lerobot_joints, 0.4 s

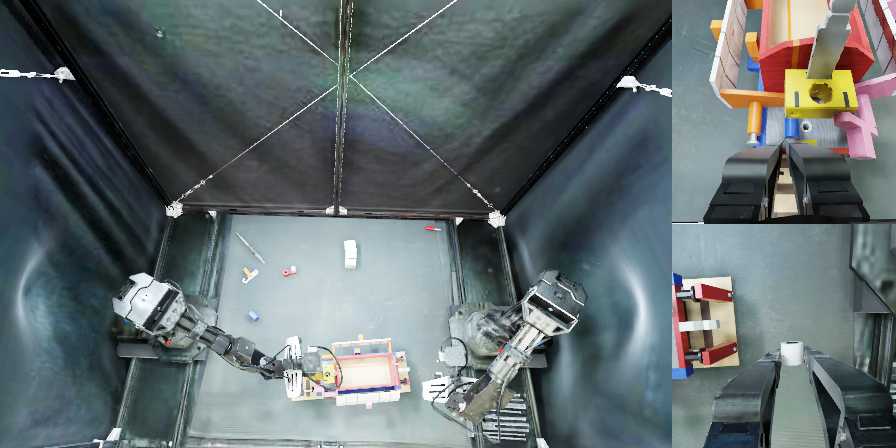R joints 53 -8 40 -16 78 147, -131 -303 108, 42 2 -91, 5 -100 1, 16. L joints -24 6 36 68 20 -90, -113 44 81, 6 -67 -74, -100 -10 1, 0. Camera -229 15 1235, 45 -1 -89, 2 -100 2
{"right_j1.pos": 53.1, "right_j2.pos": -7.8, "right_j3.pos": 39.8, "right_j4.pos": -15.8, "right_j5.pos": 77.9, "right_j6.pos": 146.8, "right_grip.pos": 26, "left_j1.pos": -23.7, "left_j2.pos": 6.2, "left_j3.pos": 36.4, "left_j4.pos": 67.7, "left_j5.pos": 20.0, "left_j6.pos": -89.8, "left_grip.pos": 0}

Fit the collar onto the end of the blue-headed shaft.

{"right_j1.pos": 53.9, "right_j2.pos": -11.7, "right_j3.pos": 43.0, "right_j4.pos": -22.8, "right_j5.pos": 73.4, "right_j6.pos": 131.8, "right_grip.pos": 0, "left_j1.pos": -23.7, "left_j2.pos": 6.2, "left_j3.pos": 36.4, "left_j4.pos": 67.7, "left_j5.pos": 20.0, "left_j6.pos": -89.8, "left_grip.pos": 0}
